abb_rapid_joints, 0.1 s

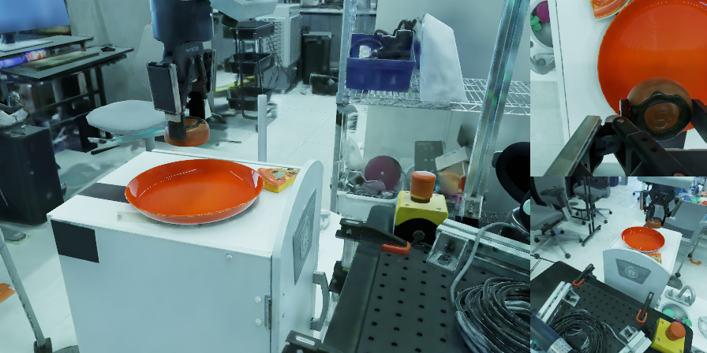R joints 47 17 -51 -124 19 135 -21, 562 -24 90, 2 1 -100, -11 99 1, 59. Camera 242 476 278, 35 -84 -41, -92 -38 0
MoveAbsJ [47.1,16.9,-50.9,-123.9,18.6,134.7,-21.4], vmax, fine, tool0;
g_MoveTo 59.4;

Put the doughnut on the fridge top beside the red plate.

MoveAbsJ [41.1,24.7,-47.7,-114.4,22.6,129.5,-24.6], vmax, fine, tool0;
g_MoveTo 19.7;
